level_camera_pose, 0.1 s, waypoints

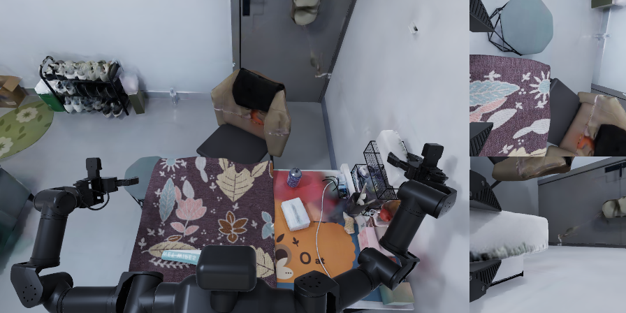R 659 946 626, 4 55 84, 100 0 -5, 66. L -474 1059 588, 24 77 60, 97 -22 -10, 108. Camera 1321, -1 83 55, 100 1 0
R665736407504555584600500495066 L381765397524577560597478490108

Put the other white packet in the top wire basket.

R665742406504555584600500495044 L382765397524576560597478489108
